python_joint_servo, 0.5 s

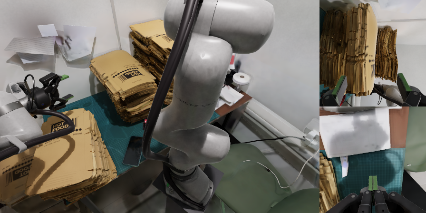R joints -77 -1 2 -146 -6 148 41, 115 -760 126, -4 -7 -100, -95 32 1, 3. L joints -37 18 3 -112 -111 129 43, 539 -224 318, 15 -97 -20, 4 -20 98, 91. Camera -122 4 795, 42 -55 -72, -79 -61 0
right.servo_j([-1.342, -0.021, 0.038, -2.540, -0.103, 2.579, 0.713])
right.gripper.move(0.003)
left.servo_j([-0.643, 0.310, 0.061, -1.949, -1.930, 2.255, 0.758])
left.gripper.move(0.091)

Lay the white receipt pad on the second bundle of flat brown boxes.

right.servo_j([-1.350, 0.164, 0.004, -2.428, -0.233, 2.728, 0.806])
right.gripper.move(0.000)
